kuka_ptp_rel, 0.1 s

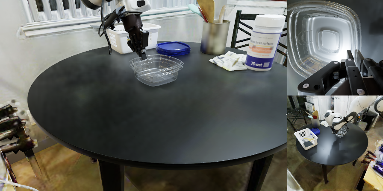R joints 6 43 6 -87 -34 116 35, 673 24 73, -6 -46 -89, 8 88 -46, 12. Camera 158 -551 314, 59 66 -48, 74 -68 -3

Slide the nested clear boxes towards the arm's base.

PTP_REL {A1 -0.06, A2 -0.02, A3 0.10, A4 -0.07, A5 -0.10, A6 0.05, A7 0.08}
GRIP(0.0)
